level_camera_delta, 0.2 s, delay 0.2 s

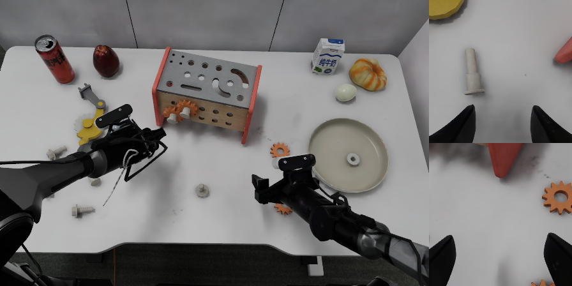R 150 751 258, -32 71 62, 95 19 26, 72. L -164 768 335, -12 91 39, 86 -10 50, 44. Camera 851, 2 91 41, 100 -3 0

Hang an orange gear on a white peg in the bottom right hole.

R526514469507499495501 L475512491503486498501
